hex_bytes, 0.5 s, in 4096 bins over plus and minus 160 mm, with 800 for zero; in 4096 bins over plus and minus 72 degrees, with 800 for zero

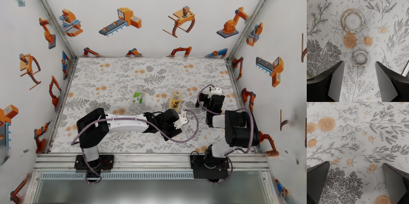R 348 912 531, 14 43 89, 99 -1 -15, 96. L 102 891 321, 56 80 21, 36 0 -93, 57. Camera 945, 1 87 50, 100 -1 0

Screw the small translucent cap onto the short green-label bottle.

80080080080080080000071C8069537F880180374C
